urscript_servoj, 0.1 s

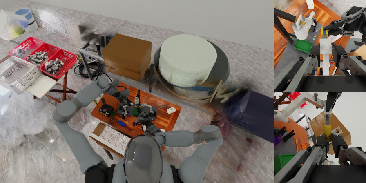R joints 1 52 -82 107 17 -17 55, 527 44 208, 85 53 6, 26 -51 82, 14. L joints 129 55 -77 -73 -81 14 62, 535 95 240, -11 -64 -76, -96 -11 24, 24. Camera -110 4 1338, 57 3 -82, 3 -100 -2
servoj([0.0108, 0.9003, -1.4323, 1.8624, 0.2918, -0.2996, 0.9620]) # right
rq_move(220) # right
servoj([2.2462, 0.9601, -1.3414, -1.2788, -1.4094, 0.2490, 1.0880]) # left
rq_move(193) # left

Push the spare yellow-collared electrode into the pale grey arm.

servoj([0.0157, 0.9126, -1.4258, 1.8687, 0.2994, -0.3169, 0.9590]) # right
rq_move(255) # right
rq_move(255) # left
